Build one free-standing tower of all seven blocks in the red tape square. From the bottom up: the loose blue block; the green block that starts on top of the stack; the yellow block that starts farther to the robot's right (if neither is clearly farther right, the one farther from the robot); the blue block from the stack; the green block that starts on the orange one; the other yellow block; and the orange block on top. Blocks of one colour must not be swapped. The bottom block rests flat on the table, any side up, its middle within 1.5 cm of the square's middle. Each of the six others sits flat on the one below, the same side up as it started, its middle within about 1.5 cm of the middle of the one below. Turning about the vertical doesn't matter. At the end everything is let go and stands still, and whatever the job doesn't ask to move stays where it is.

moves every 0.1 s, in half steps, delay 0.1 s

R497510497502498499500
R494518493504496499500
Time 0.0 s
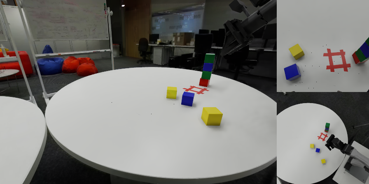C523 R587524396451565558577501564074

R483546484504490501500
R479576475504484501500
R484572477501486498500
R480572480504482501500
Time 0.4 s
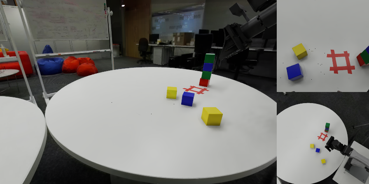C523 R585530394448564557574501568074

R470564481508476508500
R470568479509474510500
R468576471506470509500
R462574473509468510500
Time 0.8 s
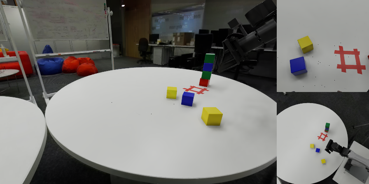C523 R583541390441562552567500574074

R462566475509470512500
R464562474509472512500
R466554480509474512500
R470550481509478510500
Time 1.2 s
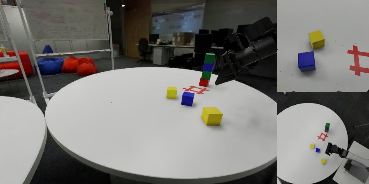C523 R578552386432558546556501583074

R475548484506480507500
R481544484503484505500
R484538486503488503500
R490536484501490502500
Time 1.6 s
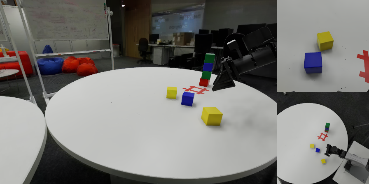C523 R575557384426553542549500587074

R491536484500490500500
R496540486498492499500
R498542484497492497500
R499544482497494497500
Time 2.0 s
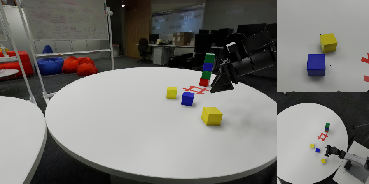C523 R573559384424551540547500588074

R502538483497494497500
R505534486497496497500
R506528490497496495500
R508528490497498495500
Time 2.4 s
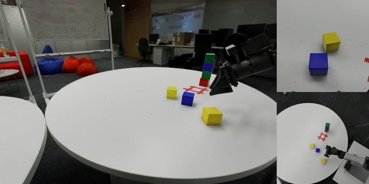C523 R572561383423550539545500589074

R509530487495498495500
R509530487495498495500
R509526487494498493500
R506518492497498495500
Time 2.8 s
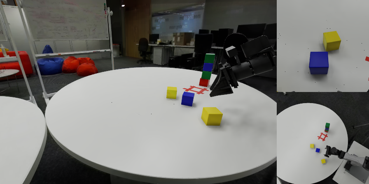C523 R572563382423551539545500589074

R501506496
R501506496
R501504498
R504504499
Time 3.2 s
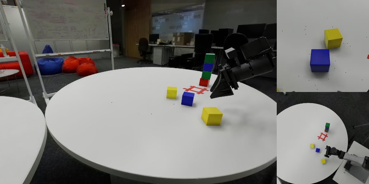C523 R572564382423552538544500590074

R504504499
R504504499
R502504499
R504504499
R502502499
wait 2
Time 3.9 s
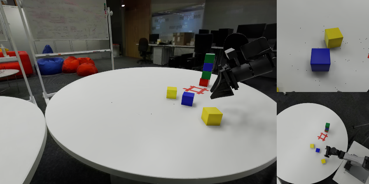C523 R572564381423552537544500590074

hold
hold
R482508509
R465516518
R442524532
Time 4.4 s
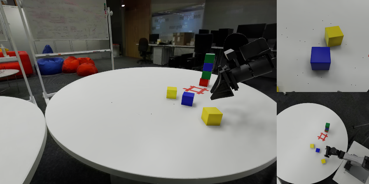C523 R573567381424555536544501590074

R423510545506502509500
R421484554512504515500
R424472557515506519500
R431470553515506519500
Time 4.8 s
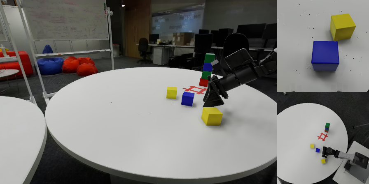C523 R566576383426560531541503591074

R436478548512506515500
R445482542510506514500
R452480538509506512500
R461474533509506512500
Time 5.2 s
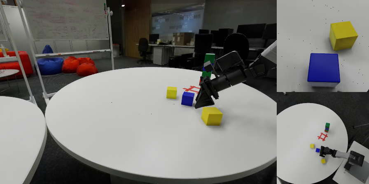C523 R560578386425558532541502591074

R463472531509506512500
R465474530509506512500
R465478530507506511500
R465482530507506511500
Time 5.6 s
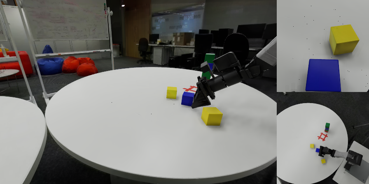C523 R557579388425557533541501591074

R464480528507506511500
R468478527507506511500
R475478523507506511500
R478478520506506509500
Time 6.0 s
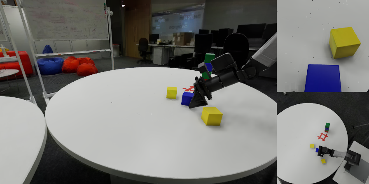C523 R555579389424556533541501591074

R480478520506506509500
R482478519506506509500
R482478519506506509500
R484478517505506509500
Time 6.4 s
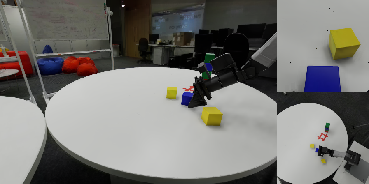C523 R554579390424556534542501591074

R487482514504504507500
R492488508
R499496502
hold
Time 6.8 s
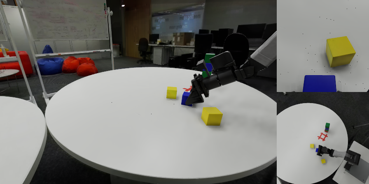C523 R552576392423552537544500590074

R503504497
R503504497
R501504498
R503504497
R503504497
R501504498
R503504497
R501504498
R501504498499500498461
R503504497499500498461
R501504498499500498473
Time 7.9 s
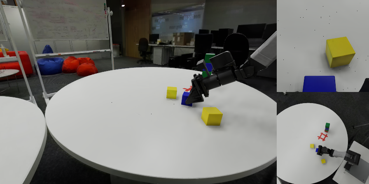C523 R552576392423552537544500590055

R503504497499500498488
R503504497499500498489
R503504497499500498489
R503486497
R503468497
R511452510498506499490
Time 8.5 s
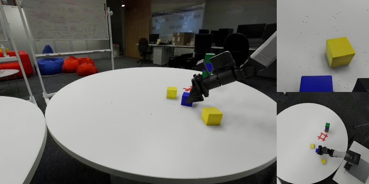C523 R552576392423552537544500590047

R519436524500514500490
R526426551503526503490
R534420574506538507490
R535430578506538507490
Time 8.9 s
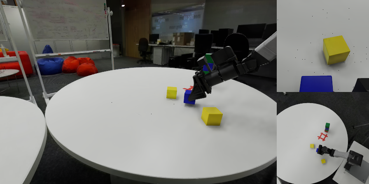C523 R555572393427556540548501587047

R543442582505544505490
R547450583503548505490
R536456567504538507490
R539460575506542507490
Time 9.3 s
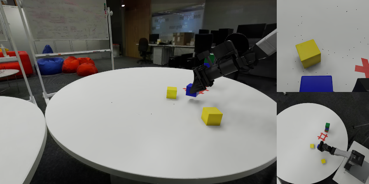C523 R562568403437556554565500576047

R540464580508546508490
R528466567508538508490
R535476576508542506490
R540490580506546507490
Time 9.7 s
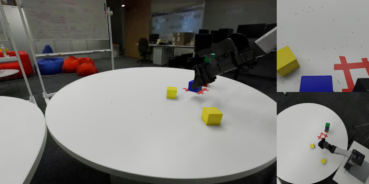C523 R567566412448556565578499563047

R533490570506538507490
R536492571508538506490
R531488568508534506490
R525484572510532508490
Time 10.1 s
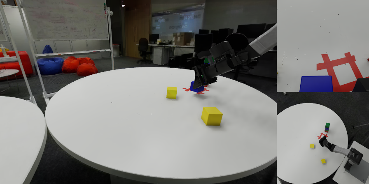C523 R573570419462557572588498548047

R524480568511530510490
R516476554511524510490
R511474549511518510490
R506472546513516509490
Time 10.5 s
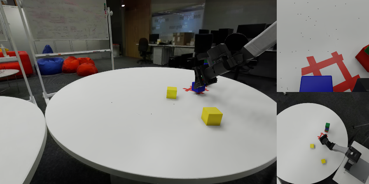C523 R578572425471558576593497537047

R507472548513514509490
R508472545513514509490
R506472546511512510490
R506470546511512510490
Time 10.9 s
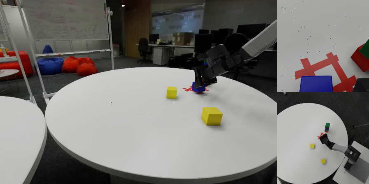C523 R580573427475558578594496533047

R504470547513512509490
R502470539513510509490
R500472531510508508490
R497472528511506510490
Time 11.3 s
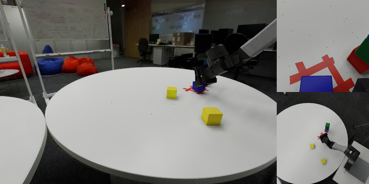C523 R581573430478557579595496530047

R495470528511506510490
R497470528511504510490
R497470528510504508490
R497472526510504508490
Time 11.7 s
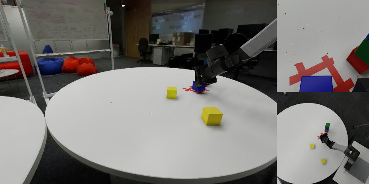C523 R581573431478557579596497529047

R494478518508502506490
R494488510505502503490
hold
hold
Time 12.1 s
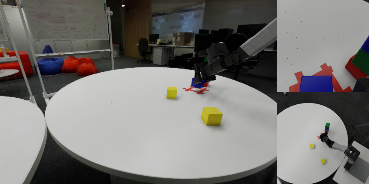C523 R580569434477552582596499527047

R501504498
R499504496
R499504496
R499504496
R499504496
R499504496
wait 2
R505506511
R509508525
R506508523
R508512521
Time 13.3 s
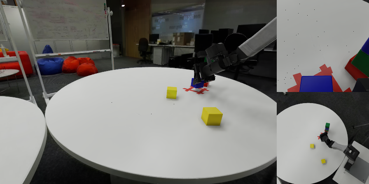C523 R580570435479553582597498526047

R506514515
R499516513501494502490
R497514511502494501490
R495510512503494503490
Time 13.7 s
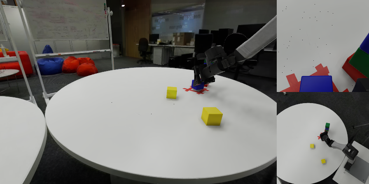C523 R582574437480554582597498525047

R494506510505494503490
R496506507503494503490
R498508507503494503490
R499506504502494501490
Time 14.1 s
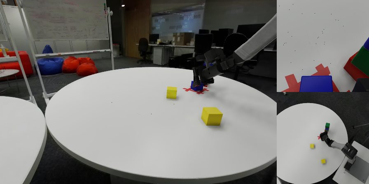C523 R582576438480554582597499525047

R499504502
R500504500
R500504500
hold
R499504498
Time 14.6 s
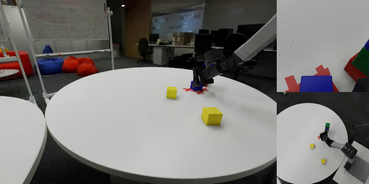C523 R581576439479553582597499526047

R501504498
R503506497
R505506495
R505508495
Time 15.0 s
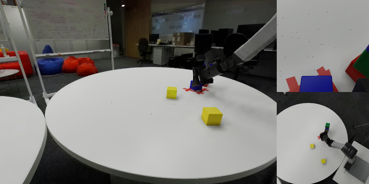C523 R581576439477552582596499527047

R503506495
R501504498
R501504498
R501502496498500501528
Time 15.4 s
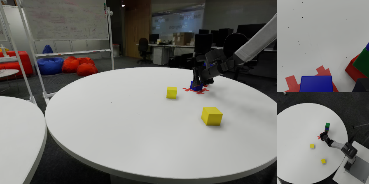C523 R581576439477552582596499528047

R501502496498500501528
R503498495498500501523
R503494495
R504474493
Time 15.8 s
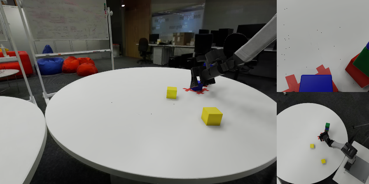C523 R581576438477552582596499528075

R505458488
R507428480
R510402475500498500500
R526392466498486499500
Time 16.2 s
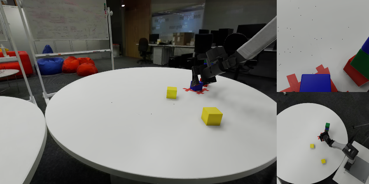C523 R582572437477553582596499528074

R541396460493474498500
R562410461490462494500
R576426459485454492500
R575444461482446488500
